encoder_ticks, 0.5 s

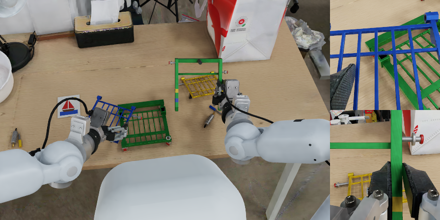R joints 48 40 -110 108 107 31 49, 673 -265 147, 96 -5 -26, -7 -100 -6, 10. L joints -47 -38 100 -116 -104 -2 -29, 583 82 122, 76 -41 -50, -48 -88 0, 80. Camera -122 22 1037, 62 -8 -78, -13 -99 0
2589,2502,793,3274,3268,2400,2600,10,1509,1611,3182,726,863,2024,1718,80

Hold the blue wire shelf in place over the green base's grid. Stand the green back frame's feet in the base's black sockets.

2509,2537,865,3272,3158,2438,2697,0,1509,1611,3182,725,863,2024,1718,40
